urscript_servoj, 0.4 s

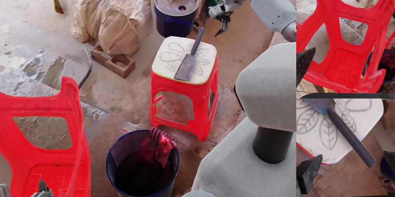R joints -12 28 -1 57 -11 6 -83, 564 -558 586, 33 20 -92, 93 -21 29, 91. L joints 35 81 29 -105 -118 5 73, 289 451 1014, 75 -32 -59, -38 -93 2, 101. Camera -40 404 1634, 41 -38 -83, -69 -73 0
servoj([-0.2038, 0.4956, -0.0203, 0.9998, -0.1948, 0.1070, -1.4407]) # right
rq_move(27) # right
servoj([0.6120, 1.4213, 0.5041, -1.8259, -2.0663, 0.0842, 1.2820]) # left
rq_move(0) # left

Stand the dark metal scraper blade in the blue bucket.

servoj([-0.0305, 0.5655, -0.2519, 0.9379, -0.3353, 0.2722, -1.4341]) # right
rq_move(60) # right
